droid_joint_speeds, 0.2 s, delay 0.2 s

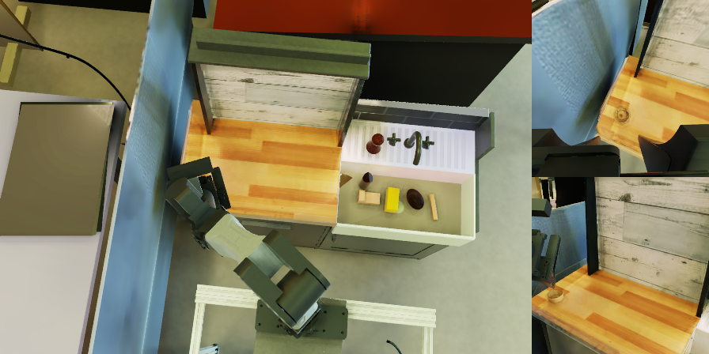R joints 52 95 40 5 20 22, 252 253 174, 64 27 -72, 38 -92 0, 68. Camera -35 76 1418, 27 3 -96, 10 -100 0

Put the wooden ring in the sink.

[0.00, -0.01, 0.00, 0.01, -0.01, -0.03, 0.09]
